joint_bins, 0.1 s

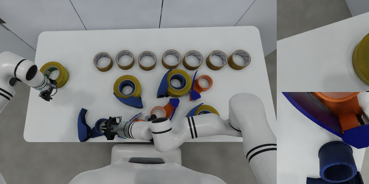R joints 62 115 -158 -89 -145 -36 22, 188 191 104, 5 68 -73, -100 7 0, 0. L joints -36 -71 124 69 -61 -79 -96, 348 440 98, 3 24 -97, 97 -25 -4, 46. Camera 159 17 849, 24 4 -97, 1 -100 -4

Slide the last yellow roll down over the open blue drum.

128 128 128 128 128 128 128 0 128 126 133 127 140 135 129 193
